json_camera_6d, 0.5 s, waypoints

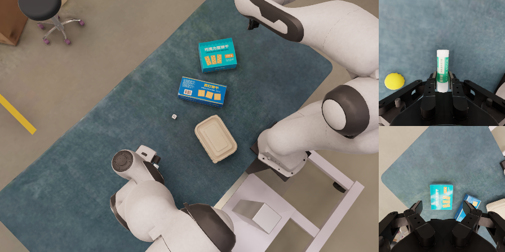R 214 -400 1035, 0 23 97, 17 96 -22, 85. L -166 207 1157, 11 31 94, 88 42 -24, 23. Camera 1233, 0 -23 -97
{"right": {"position": [0.214, -0.400, 1.035], "rotation": [0.986, -0.161, 0.039, 0.166, 0.961, -0.222], "gripper": 0.085}, "left": {"position": [-0.166, 0.207, 1.157], "rotation": [0.468, -0.853, 0.231, 0.877, 0.417, -0.238], "gripper": 0.023}}

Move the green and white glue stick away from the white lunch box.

{"right": {"position": [0.214, -0.400, 1.035], "rotation": [0.987, -0.156, 0.036, 0.160, 0.961, -0.224], "gripper": 0.085}, "left": {"position": [-0.175, 0.214, 1.185], "rotation": [0.443, -0.857, 0.263, 0.891, 0.387, -0.237], "gripper": 0.000}}
